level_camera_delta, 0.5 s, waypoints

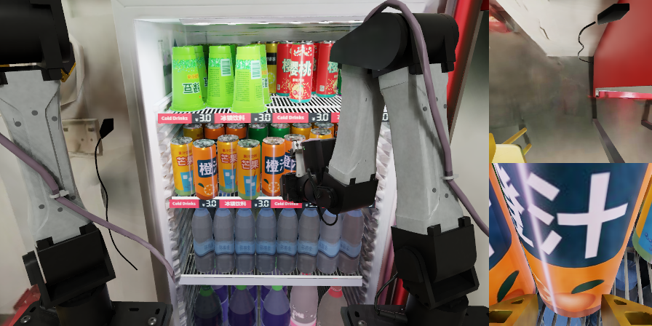R 121 340 690, -15 36 92, 99 0 16, 36. L -383 63 592, -2 87 48, 100 3 0, 94. Camera 371, -1 38 93, 100 1 0

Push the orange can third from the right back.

R521503557500502499499 L500500500
